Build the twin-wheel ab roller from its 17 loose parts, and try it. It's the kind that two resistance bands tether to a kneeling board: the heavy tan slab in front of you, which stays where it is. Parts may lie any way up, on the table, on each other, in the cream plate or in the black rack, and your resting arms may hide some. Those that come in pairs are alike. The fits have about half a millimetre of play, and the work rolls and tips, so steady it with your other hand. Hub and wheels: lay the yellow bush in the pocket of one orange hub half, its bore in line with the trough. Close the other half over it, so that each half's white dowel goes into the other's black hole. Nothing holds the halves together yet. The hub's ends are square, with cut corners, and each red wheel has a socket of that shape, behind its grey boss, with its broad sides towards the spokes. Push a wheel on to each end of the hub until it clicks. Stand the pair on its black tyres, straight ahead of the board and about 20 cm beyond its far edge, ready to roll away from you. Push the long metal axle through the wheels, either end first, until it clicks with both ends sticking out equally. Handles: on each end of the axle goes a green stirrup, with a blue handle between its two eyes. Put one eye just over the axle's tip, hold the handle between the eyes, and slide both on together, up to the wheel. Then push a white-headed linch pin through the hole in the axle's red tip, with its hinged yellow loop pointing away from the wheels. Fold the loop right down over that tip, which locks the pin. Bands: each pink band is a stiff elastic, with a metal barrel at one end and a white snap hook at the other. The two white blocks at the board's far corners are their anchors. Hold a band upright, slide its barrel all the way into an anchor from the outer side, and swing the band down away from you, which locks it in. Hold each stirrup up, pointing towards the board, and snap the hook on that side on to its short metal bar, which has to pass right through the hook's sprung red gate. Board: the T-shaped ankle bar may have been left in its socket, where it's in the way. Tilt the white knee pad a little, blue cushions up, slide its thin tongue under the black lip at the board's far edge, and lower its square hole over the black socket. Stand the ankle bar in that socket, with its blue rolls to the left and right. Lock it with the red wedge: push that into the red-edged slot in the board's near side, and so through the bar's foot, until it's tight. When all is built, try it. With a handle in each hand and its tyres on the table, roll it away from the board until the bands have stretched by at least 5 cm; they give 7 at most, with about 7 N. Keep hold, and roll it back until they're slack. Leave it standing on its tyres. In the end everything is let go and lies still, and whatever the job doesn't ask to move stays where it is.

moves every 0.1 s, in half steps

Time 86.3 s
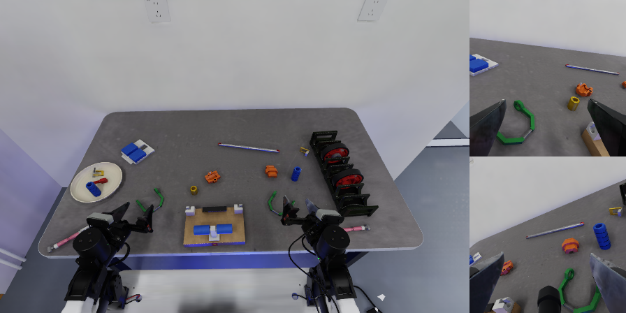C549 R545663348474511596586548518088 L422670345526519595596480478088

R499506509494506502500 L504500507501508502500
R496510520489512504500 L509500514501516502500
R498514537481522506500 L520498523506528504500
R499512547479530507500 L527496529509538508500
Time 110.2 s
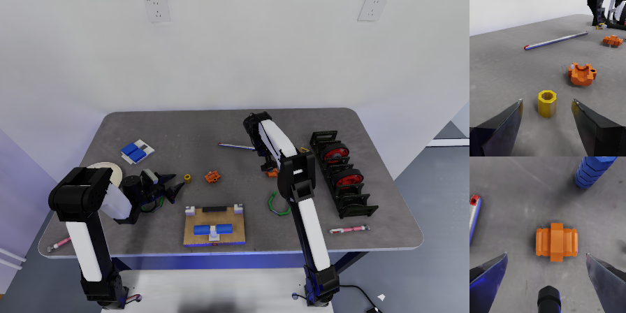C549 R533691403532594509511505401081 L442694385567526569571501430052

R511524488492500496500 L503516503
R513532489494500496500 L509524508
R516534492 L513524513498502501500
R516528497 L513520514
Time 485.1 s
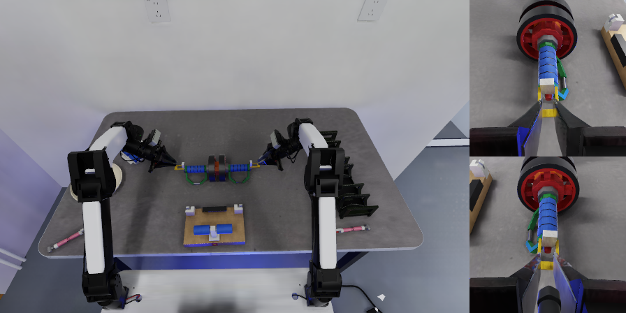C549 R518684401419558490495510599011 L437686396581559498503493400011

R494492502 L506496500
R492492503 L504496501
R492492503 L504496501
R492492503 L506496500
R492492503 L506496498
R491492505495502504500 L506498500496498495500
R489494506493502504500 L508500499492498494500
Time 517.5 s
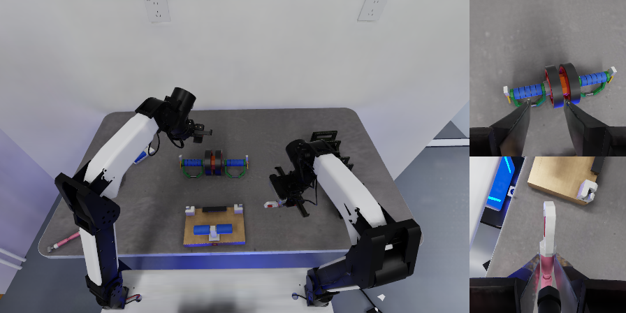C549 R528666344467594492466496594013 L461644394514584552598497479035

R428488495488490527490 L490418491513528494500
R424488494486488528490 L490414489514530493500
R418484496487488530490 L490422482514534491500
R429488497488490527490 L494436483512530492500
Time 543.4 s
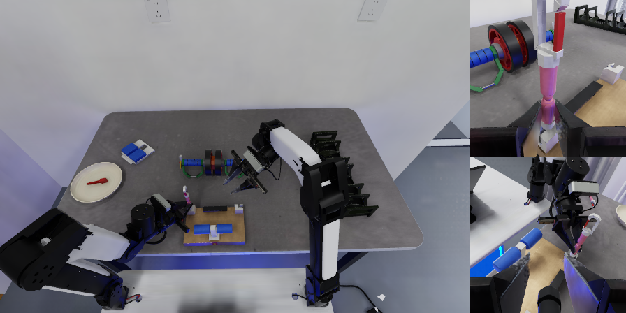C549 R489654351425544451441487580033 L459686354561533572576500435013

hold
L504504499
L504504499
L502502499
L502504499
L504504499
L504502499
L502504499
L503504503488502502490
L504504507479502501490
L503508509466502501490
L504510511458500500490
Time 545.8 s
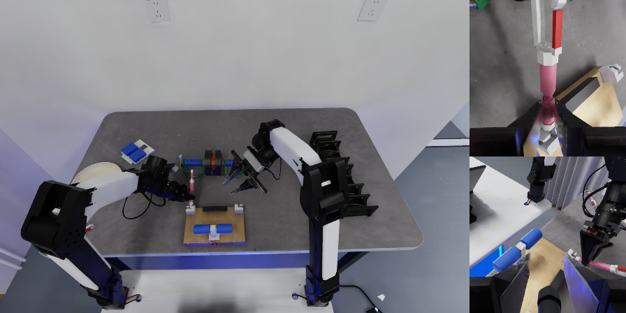C549 R489654351425544451441487580033 L459691361564576513575443465012

L497518499458502500490
L497516497458502500490
L497516497458502500490
L498518494457502498490
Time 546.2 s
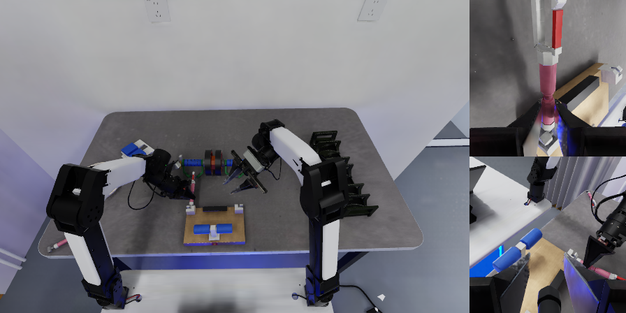C549 R489654351425544451441487580033 L459694361564576491574435483012

L498510494474502498490
L498510494474502498490
L498514494466504499490
L498514494463502498490
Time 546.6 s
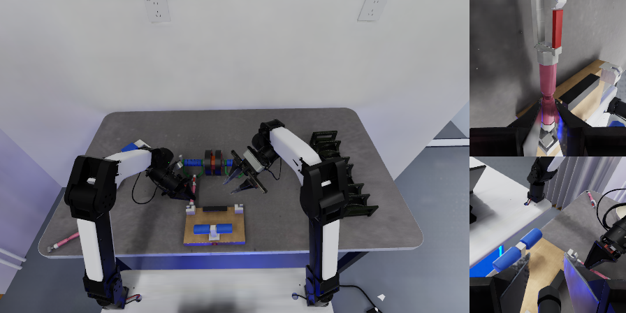C549 R489654351425544451441487580033 L459695361565573478574433494012

L497510492470502500490
L498506494485502499490
L498502494493502498490
L499502496496502501520
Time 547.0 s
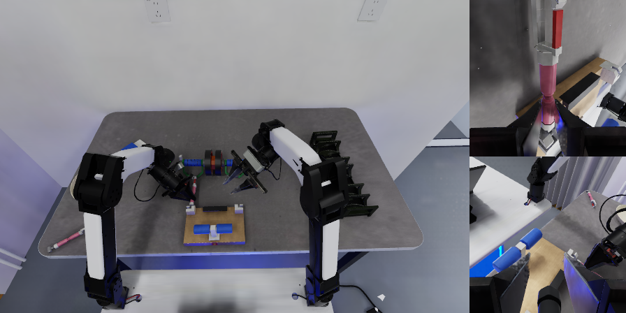C549 R489654351425544451441487580033 L459696361565570470573432501012

L497502497496500501520
L498502494496500501515
L497502492
L497502492
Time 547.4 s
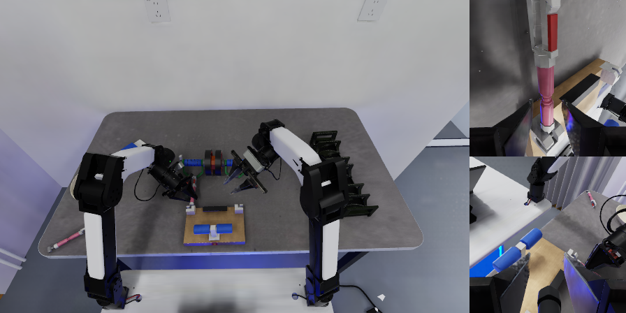C549 R489654351425544451441487580033 L459696362565570470573432500031

L497502492
L497502492
L497502492
L497502492
L498502494
L498502494
hold
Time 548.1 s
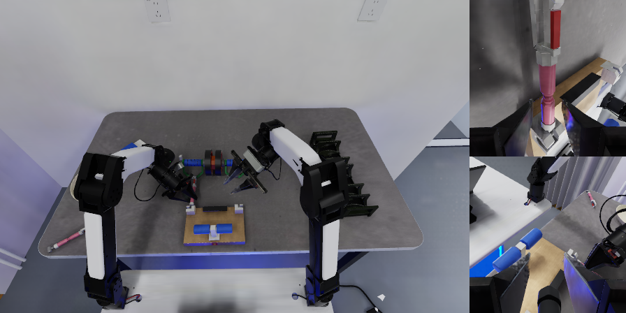C549 R489654351425544451441487580033 L458696361565570469574432501031

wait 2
R513504495500506500500 L490492501
R526508491500514500500 L479482505
R545510489502524499506 L454476503501508504500
R554512486504530499506 L435476497503514509500
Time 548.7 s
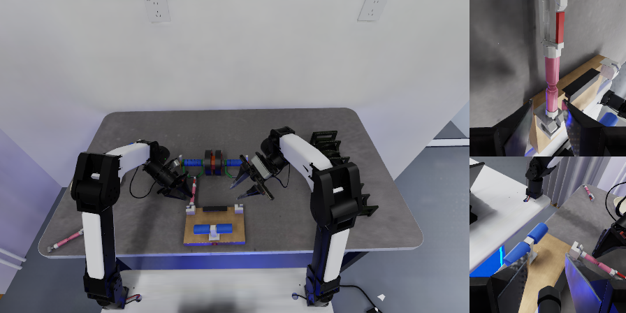C549 R496657347421545459449488585036 L452693362563571468575434500031

R536508494503522501500 L453484493503512508500
R528506497503520501500 L452494485503516509500
R535510492503522501500 L442498478505520513500
R542508492503524501500 L430498475506522517500
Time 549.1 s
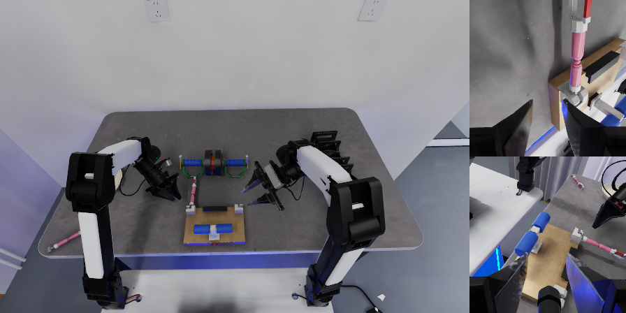C549 R504659345416546471461488592038 L441692359554576464579440492031

R542508492503524501500 L428498474506524517508
R543510489503524501500 L429498472506526517508
R541508490503524501500 L429500472506524517505
R541508490503524501500 L427500472506524517500
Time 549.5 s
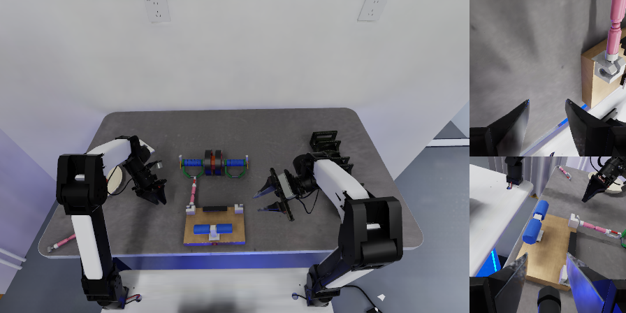C549 R511662342413547482474489596038 L429693355541582460583448480039

R543508489503524501500 L424500471504526518500
R541508490503524501500 L426498470504526518500
R533506493503518501500 L427498472504524518500
R526504495503514501500 L427498472504524518500
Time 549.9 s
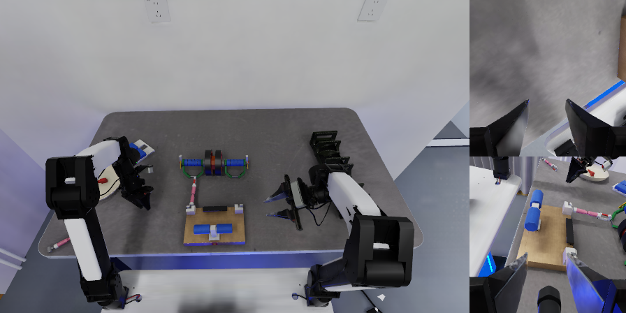C549 R520664340412547496490489599038 L413694350523587457584460464039

R521504495503512501500 L427498472504524518500
R511500496504506501500 L428498474506526517500
R502496499 L426500477506526517500
R500496500 L426500477506524517500
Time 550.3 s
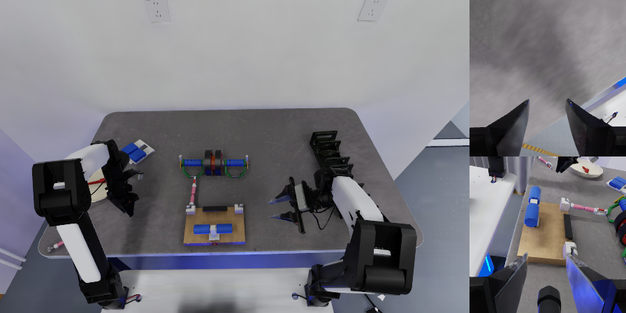C549 R522665339412547500494489599038 L400694345509590457582469452039

L426500477506524517500
L426498477506526517500
L427500479506526517500
L427500479506526517500
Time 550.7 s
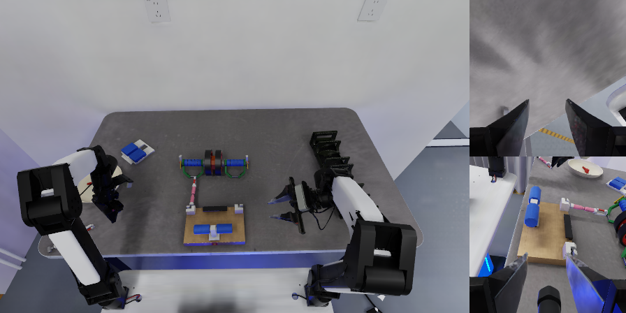C549 R522665339412547500494488599038 L384694340491591460576481438039

L425500479506526519500
L428498480506524519500
L431498484506524517500
L438498485505522513500
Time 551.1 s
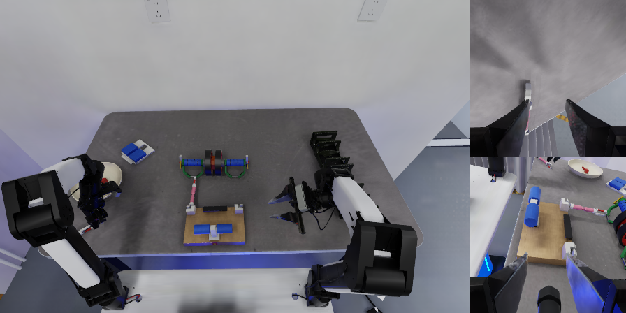C549 R522665339412547500494488599038 L370695335476591466568491427039

L449498488504518511500
L459498491503514509500
L471498495503512508500
L475498496503510508500
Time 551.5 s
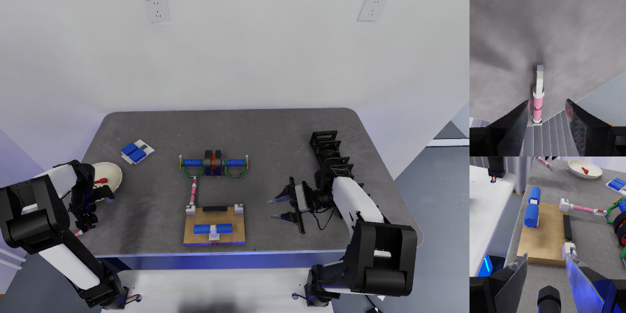C549 R522664339412547500494488599038 L363695333468590469562496422039

L480498496502508506500
L482496496502508506500
L484496497503506503500
L484498497503506503500
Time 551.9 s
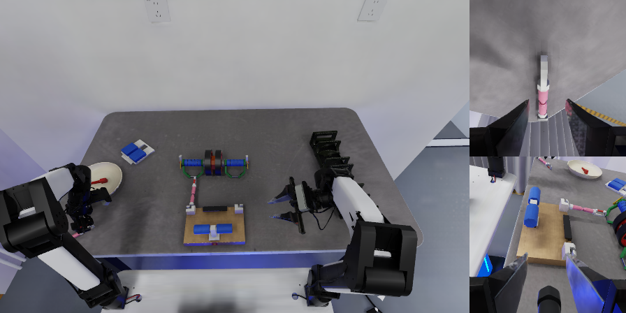C549 R522664339412547500494487599038 L359695332464589471559498420039

L485498499501506504500
L487498498501506504500
L494498500
hold
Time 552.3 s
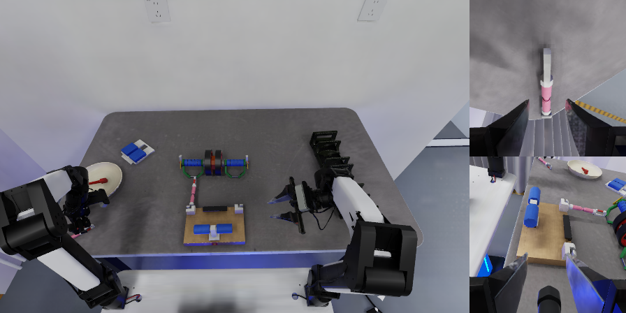C549 R522664339412547500494487599038 L357695332462588473557499418039

hold
hold
hold
hold
hold
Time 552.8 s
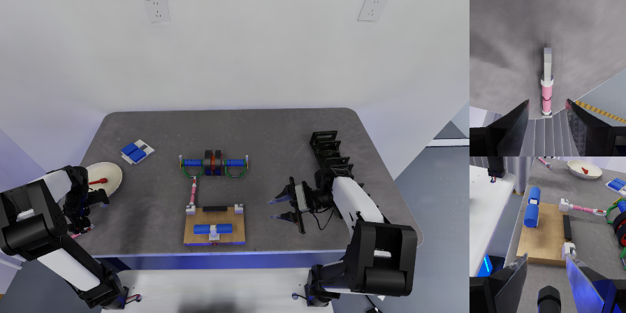C549 R522664339412547500494487599038 L357695332462588473557500418039

hold
L495510498
L491520492
L487526492499500503500
L487526492
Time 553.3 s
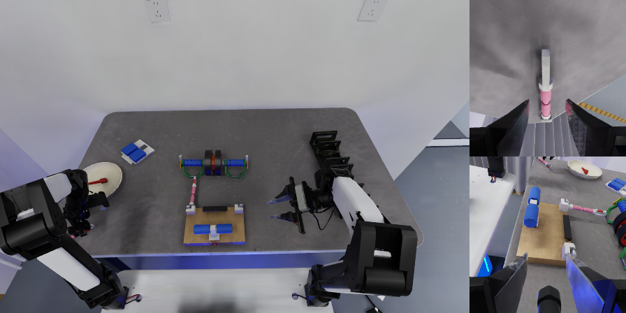C549 R522664339412547500494487599038 L356698330461588473557500418039

L487524494
L490516495
L492512496
L492512494
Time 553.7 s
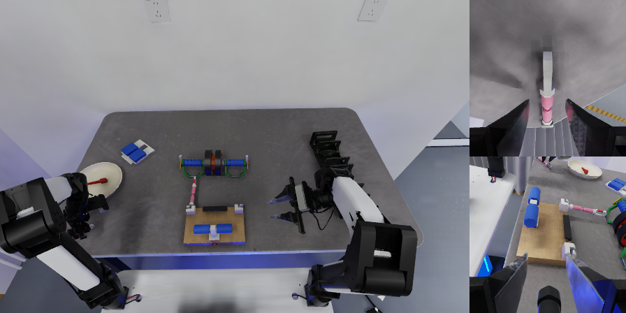C549 R522664339412547500494487599038 L354701330461588473557500418039

L492516494
L492516494
L492514496
L494510496
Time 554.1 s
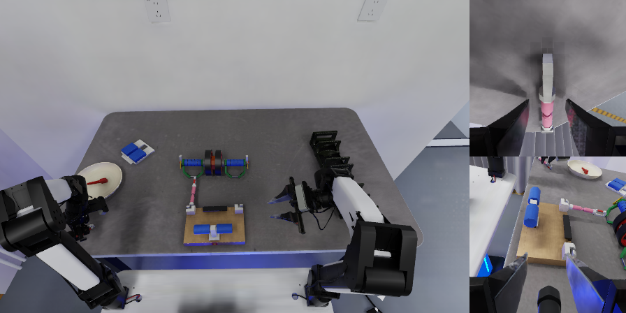C549 R522664339412547500494487599038 L353703329461588473557500418039

L497508497
L497504497
L497502497498500501461
L499502496498500501461
